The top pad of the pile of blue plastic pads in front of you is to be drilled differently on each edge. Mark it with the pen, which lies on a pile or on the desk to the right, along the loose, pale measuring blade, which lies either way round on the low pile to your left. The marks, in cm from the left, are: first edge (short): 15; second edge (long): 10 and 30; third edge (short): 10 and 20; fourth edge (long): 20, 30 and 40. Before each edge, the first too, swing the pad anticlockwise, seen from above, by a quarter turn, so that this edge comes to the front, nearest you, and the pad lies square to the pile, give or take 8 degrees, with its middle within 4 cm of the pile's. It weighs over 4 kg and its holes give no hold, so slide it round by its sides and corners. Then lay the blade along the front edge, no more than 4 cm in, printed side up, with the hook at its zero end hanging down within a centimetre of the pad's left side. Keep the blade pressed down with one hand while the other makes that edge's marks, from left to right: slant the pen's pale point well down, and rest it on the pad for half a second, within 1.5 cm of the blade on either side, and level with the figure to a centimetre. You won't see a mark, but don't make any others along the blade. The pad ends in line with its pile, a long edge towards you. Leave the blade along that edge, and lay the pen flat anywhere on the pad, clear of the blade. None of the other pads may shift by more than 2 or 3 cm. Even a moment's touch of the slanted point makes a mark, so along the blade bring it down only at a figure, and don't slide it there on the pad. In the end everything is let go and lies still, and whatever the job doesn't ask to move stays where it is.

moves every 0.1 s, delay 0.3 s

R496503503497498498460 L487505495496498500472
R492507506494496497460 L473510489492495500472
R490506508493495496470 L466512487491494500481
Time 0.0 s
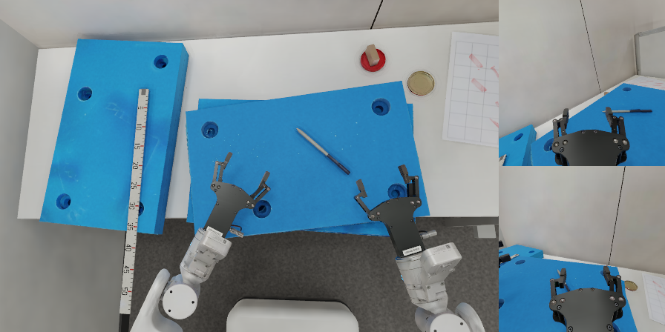C578 R542660277469495595595494531071e583668137 L483660284545496589588522457071e420666151

R494503506496497497489 L480508491494497500495
R495502506496497497500 L479507491494497500500
R492507507494495497500 L472510488492495500500
R491505509494495496500 L467512487491494500500
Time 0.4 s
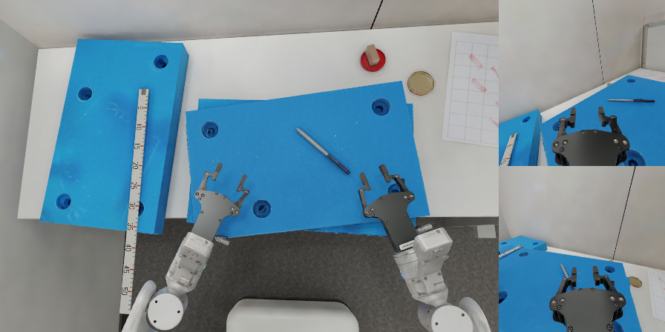C578 R539662279464505593593492536030e584667140 L473664280539506592590518460043e416665146

R494503506496497497500 L480508491494497500500
R494502506496497498500 L479507491495497501500
R492507507493496497500 L472510489492495500500
R491506509493495496500 L467512487490494500500
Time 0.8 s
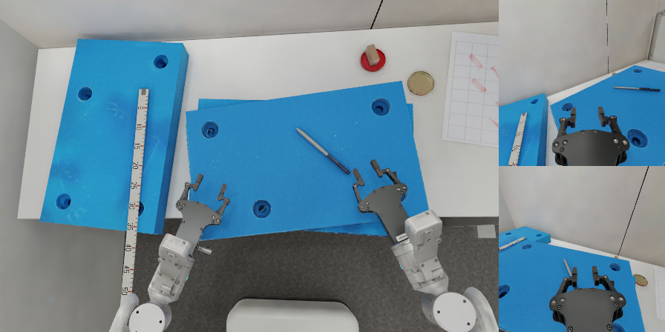C578 R536665282460514591591492542029e585666145 L464668276534515593592513464043e412664141

R494502506497496497500 L479507491494497500500
R495502506496497497500 L479507491495497500500
R492507507493496496500 L472510488492495500500
R491505509494495496500 L467511487491494501500
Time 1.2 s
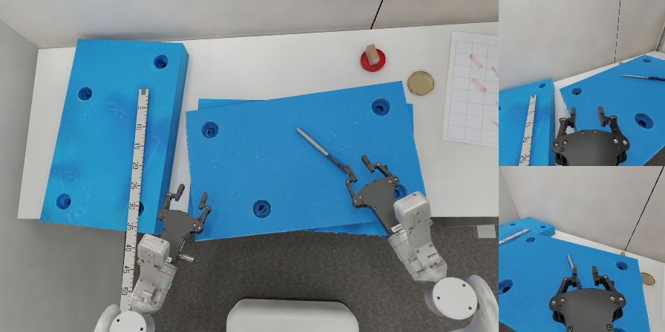C578 R533668284455523586588492547029e586665151 L453672272528526592594510468043e408662136

R495501507497497498500 L479506492495496500500
R495502507496497498500 L479507491494496500500
R492507507493495497500 L472511488491496500500
R491505509493495496500 L467511487491495500500
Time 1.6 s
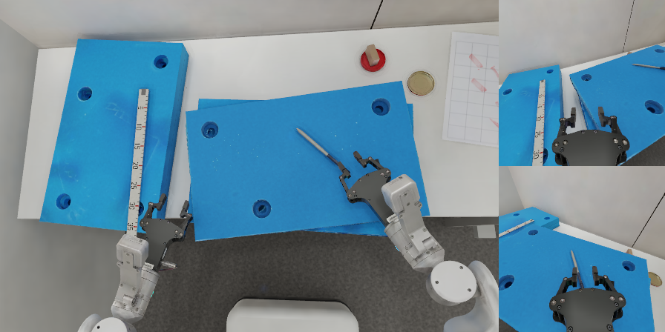C578 R530671286452532582584492553029e587662157 L443676268523535591596507474043e405660132

R495501507496497497500 L479507492495496500500
R494502507496497497500 L479507492494496501500
R492507507494496496500 L473510488491496500500
R491505509494495496500 L467510487491495500500
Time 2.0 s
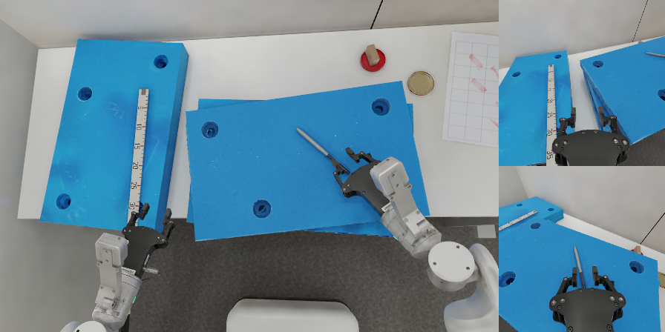C578 R527674289449541575581494559029e587659164 L432680263517545588598504479043e403658129

R494501507496497498500 L478507491495496500500
R494501507496497497500 L478508491494496500500
R491506507494496496500 L473511488492495500500
R491504509494496497500 L470510489492495501500
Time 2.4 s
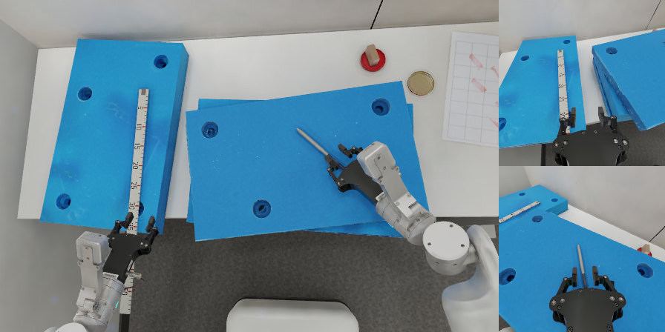C578 R525676291447550568577495563029e586656171 L422683259512554583599502484043e401656127

R493501507496497498500 L479508492494497500500
R495501506497497498500 L488511496495497500500
R495503505497497498500 L493516497495497500500
R496502505497498498500 L497515499496497500500
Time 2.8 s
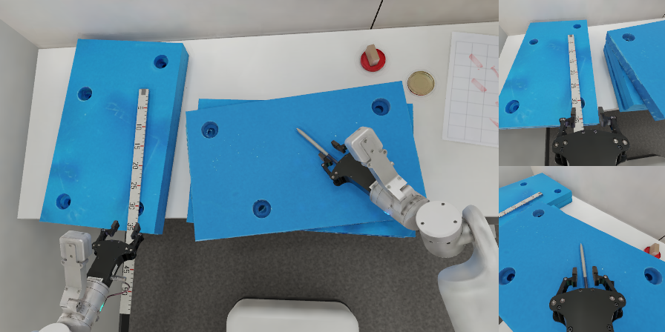C578 R522679293446558561574497568029e585652178 L412687255507563578600501490043e400655126

R495501504497498498500 L498512499496498500500
R496501503498498498500 L499509500497499500500e496497504
R497501503 L498507500498498500500e494496503
R497501502498499499500 L498506500498499500500
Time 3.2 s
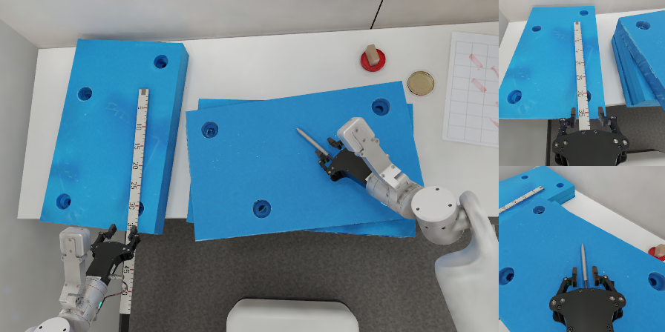C578 R520681295445562556571499571029e583648183 L409694254504568573600500494043e400656127

R497501502 L499506500498499500500
R497500503499499499500 L498507500498499500500
R498501502499499499500 L499506500
R498500501 L500503500
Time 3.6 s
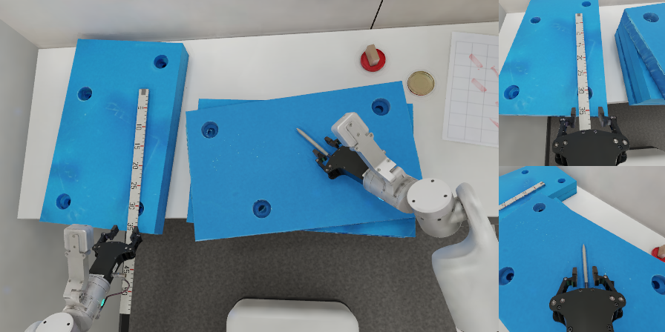C578 R519681296445564554570500572029e582646185 L408696253502570571600500496043e399655128

hold
hold
hold
hold
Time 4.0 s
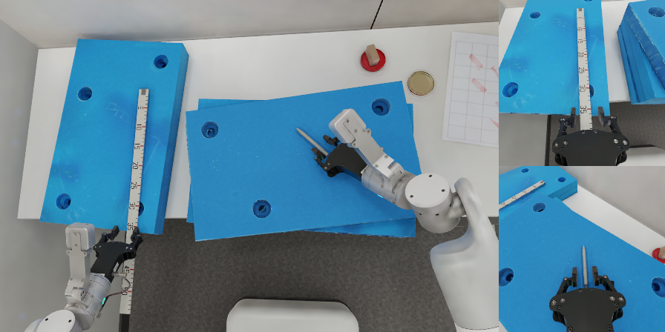C578 R518681296445565552569500572029e581645186 L408698253502572570600500497043e399655129

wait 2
R500512502500499500500 L499509502
R501524503500498500500 L497519504
R501520501 L498518501
R500511499 L500510500
R499506499 L501506500
R500508499 L500506500
R500505499 L500503500
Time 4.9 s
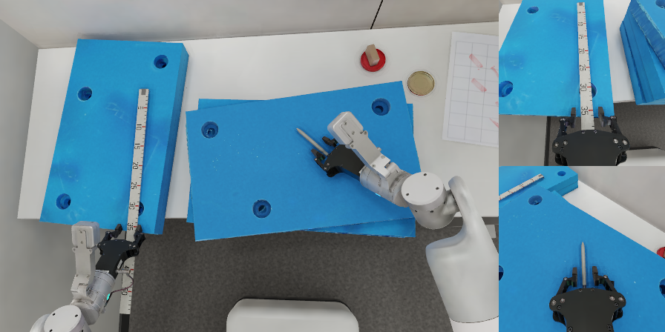C578 R519688297445565552568500573029e580646187 L407704254502571570600500497043e400655129

R500504499
R500504499499500500471 L500500499499500500460
R501504498499500500471 L500500499499500500460
R501503498499500500484 L500500500500500500471
